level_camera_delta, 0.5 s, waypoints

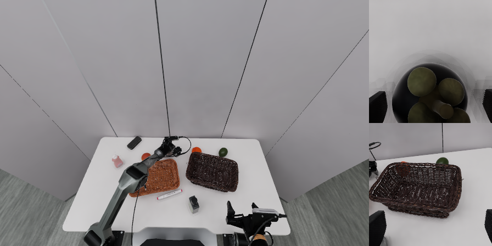R 240 719 176, -2 46 89, 99 9 -3, 100. L -101 974 574, -6 94 35, 99 1 14, 100. Camera 1000, 0 75 66, 100 -1 0

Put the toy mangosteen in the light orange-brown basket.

L496497505501499499500
